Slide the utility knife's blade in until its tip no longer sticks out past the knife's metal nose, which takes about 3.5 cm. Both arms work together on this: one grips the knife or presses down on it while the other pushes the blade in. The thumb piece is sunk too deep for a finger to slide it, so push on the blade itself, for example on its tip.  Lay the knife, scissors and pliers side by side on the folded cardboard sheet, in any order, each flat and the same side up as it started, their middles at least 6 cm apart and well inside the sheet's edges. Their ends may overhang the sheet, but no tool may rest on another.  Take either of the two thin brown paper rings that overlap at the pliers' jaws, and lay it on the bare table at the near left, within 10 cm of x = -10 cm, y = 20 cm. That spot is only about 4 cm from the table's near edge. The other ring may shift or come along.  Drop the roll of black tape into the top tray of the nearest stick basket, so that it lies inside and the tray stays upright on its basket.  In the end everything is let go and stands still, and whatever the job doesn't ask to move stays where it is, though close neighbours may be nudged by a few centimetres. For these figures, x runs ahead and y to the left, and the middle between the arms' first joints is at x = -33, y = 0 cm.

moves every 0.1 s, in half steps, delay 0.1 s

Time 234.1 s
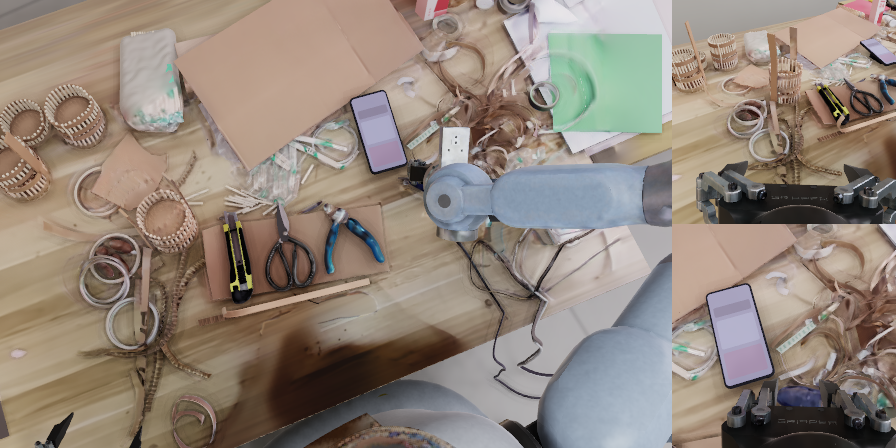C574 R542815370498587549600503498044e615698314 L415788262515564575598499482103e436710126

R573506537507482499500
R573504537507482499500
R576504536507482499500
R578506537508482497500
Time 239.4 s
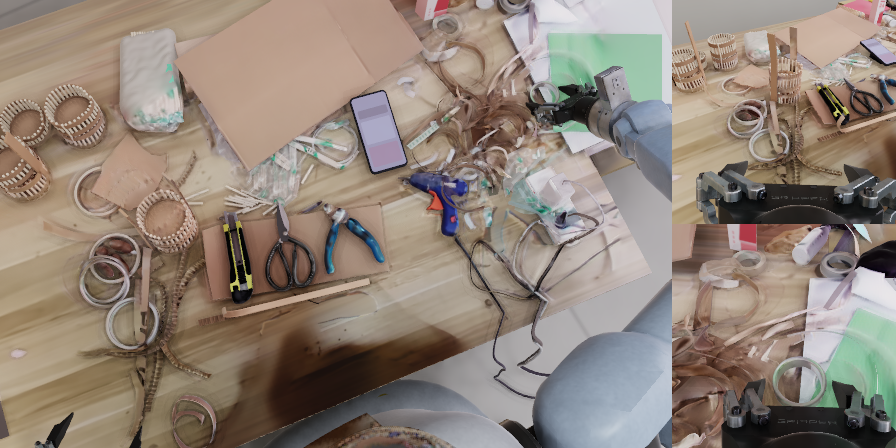C574 R598830409470577557589501545072e620703307 L415788262515564575598499482103e436710126

hold
R500498500502500501469
R500498500502500501469
R501500498500500500477
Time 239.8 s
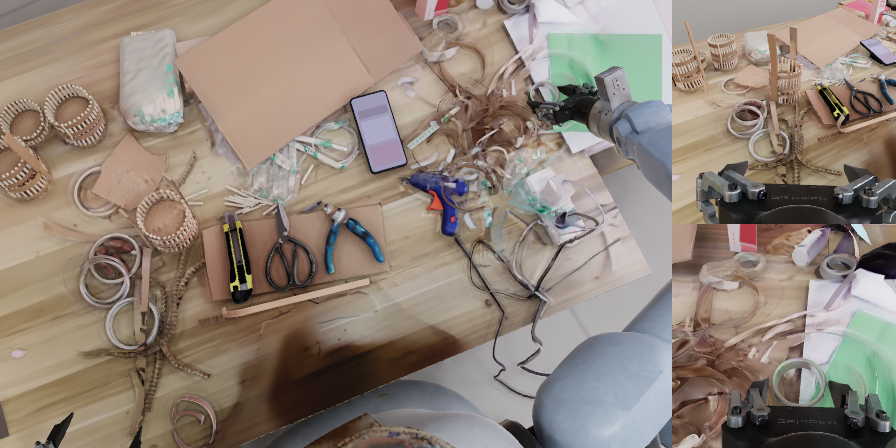C574 R598830410470576558589500546060e620703307 L415788262515564575598499482103e436710126

R500498500500500500486
R500498500500500500486
R500498500500500500486
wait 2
R499488502
R499476502
R493456501
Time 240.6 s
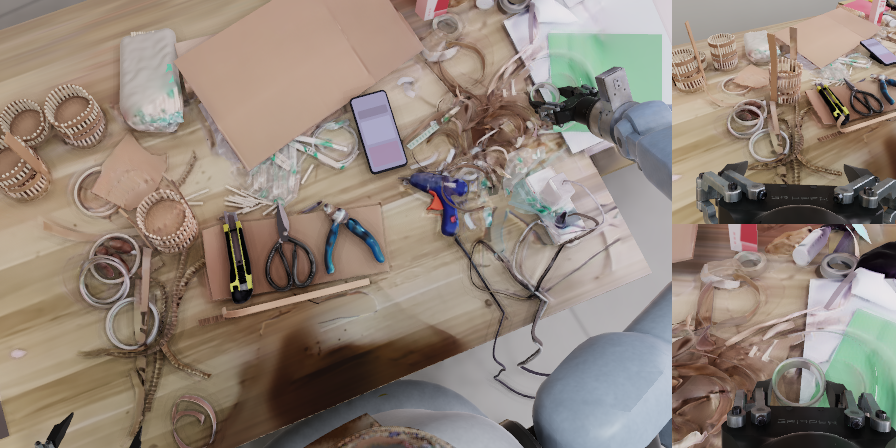C574 R598829409470576557589500546055e621702307 L415788262515564575598499482103e436710126

R486442498
R467444491
R450452483
R431466474
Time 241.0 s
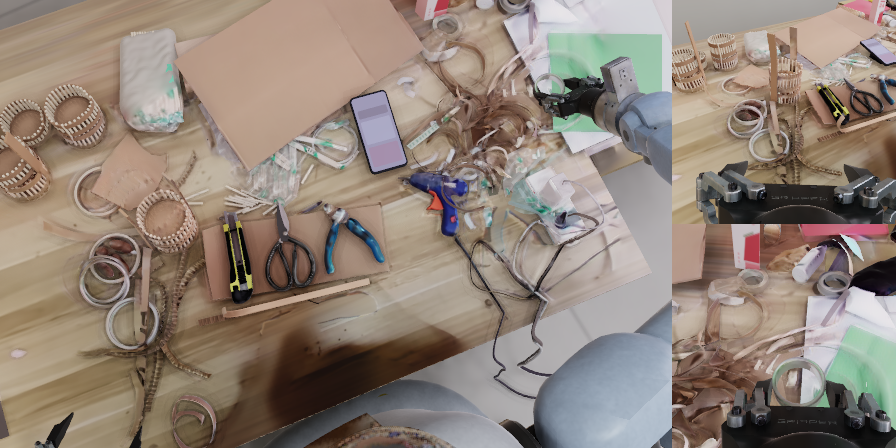C574 R596819408472576558589499545055e626695304 L415788262515564575598499482103e436710126

R427474472
R426480469
R428478470
R428476470
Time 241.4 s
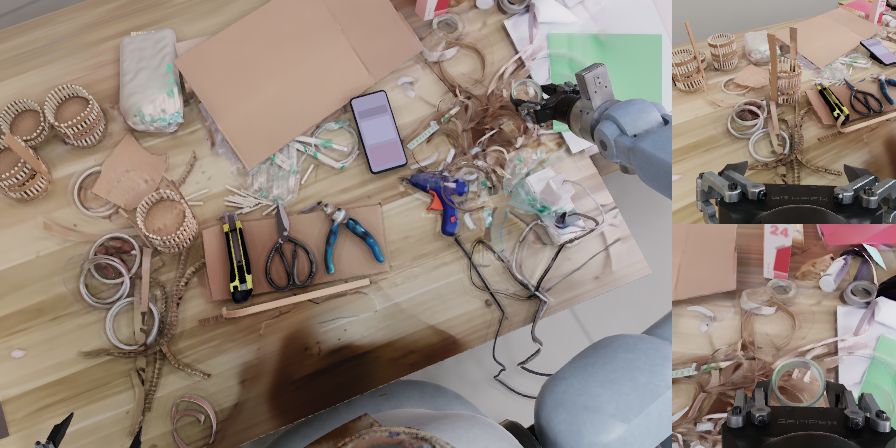C574 R584814402471576558589500545055e628690301 L415788262515564575598499482103e436710126

R428476470
R429478468
R430478471
R428482470499496502490
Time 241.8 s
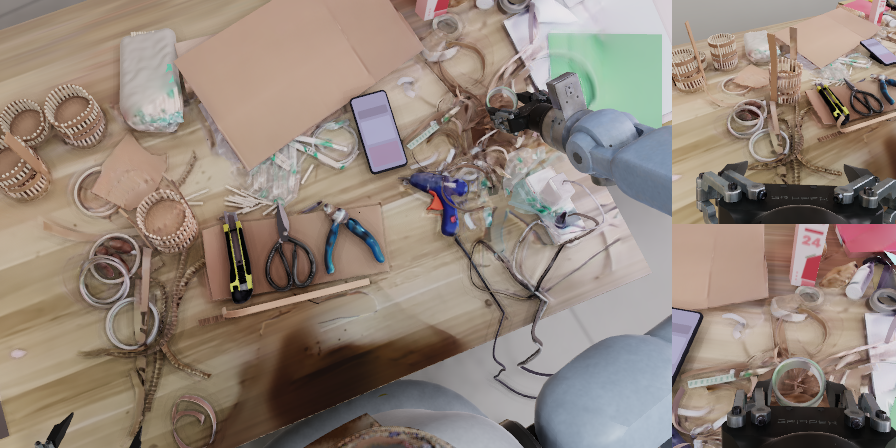C574 R571810396471576558589500545055e629689300 L415788262515564575598499482103e436710126

R428484470e502512496
R428490470500494500490e499516497
R426496465499494502490
R427498463499494502490
